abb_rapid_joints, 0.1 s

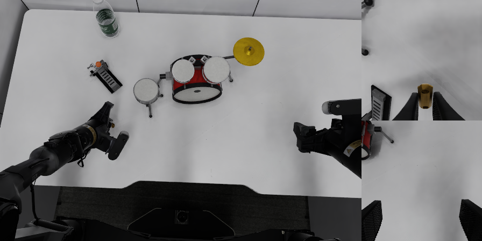R joints 10 60 -55 0 55 0, 268 -265 274, 56 11 -82, 16 -99 -2, 76. L joints -13 91 -29 67 -1 41, 305 247 47, 48 -11 -87, -76 44 -48, 13. Camera 100 16 864, 27 2 -96, 6 -100 0
T_ROB_R: MoveAbsJ [10.0,60.2,-55.0,0.1,55.1,0.0], vmax, fine, tool0;
T_ROB_R: g_MoveTo 75.6;
T_ROB_L: MoveAbsJ [-12.5,90.6,-28.6,66.8,-0.8,41.1], vmax, fine, tool0;
T_ROB_L: g_MoveTo 12.5;

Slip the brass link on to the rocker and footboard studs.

T_ROB_R: g_MoveTo 75.4;
T_ROB_L: MoveAbsJ [-5.5,90.5,-28.9,74.4,-10.7,27.0], vmax, fine, tool0;
T_ROB_L: g_MoveTo 0.0;
